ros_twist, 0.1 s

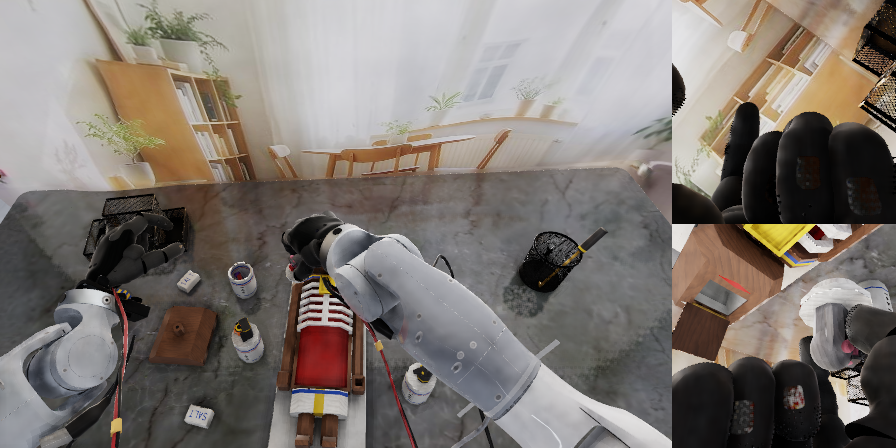R 512 52 130, -6 49 -87, -99 -11 0, 25, tips -13 -133 215, -1 -159 198, -6 -114 116, 1 -118 100, 4 -112 83. L 537 272 171, 50 -84 -21, 86 51 1, 42, tips -24 141 199, -13 187 191, -14 134 98, -5 130 90, 3 129 80. Camera 98 -12 714, 66 -1 -75, -1 -100 0

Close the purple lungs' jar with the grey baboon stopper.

right_twist: {linear: {x: 0.004, y: 0.065, z: 0.010}, angular: {x: 0.03, y: -0.01, z: 0.05}}
right_gripper: {position: 0.000}
right_thumb: {thumb_x: 0.000, thumb_y: 0.000, thumb_z: 0.000}
right_index: {index_x: 0.000, index_y: 0.000, index_z: 0.000}
right_middle: {middle_x: 0.000, middle_y: 0.000, middle_z: 0.000}
right_ring: {ring_x: 0.000, ring_y: 0.000, ring_z: 0.000}
right_little: {little_x: 0.000, little_y: 0.000, little_z: 0.000}
left_twist: {linear: {x: 0.000, y: 0.000, z: 0.000}, angular: {x: 0.00, y: 0.00, z: 0.00}}
left_gripper: {position: 0.043}
left_thumb: {thumb_x: 0.000, thumb_y: 0.000, thumb_z: 0.000}
left_index: {index_x: 0.000, index_y: 0.000, index_z: 0.000}
left_middle: {middle_x: 0.000, middle_y: 0.000, middle_z: 0.000}
left_ring: {ring_x: 0.000, ring_y: 0.000, ring_z: 0.000}
left_little: {little_x: 0.000, little_y: 0.000, little_z: 0.000}
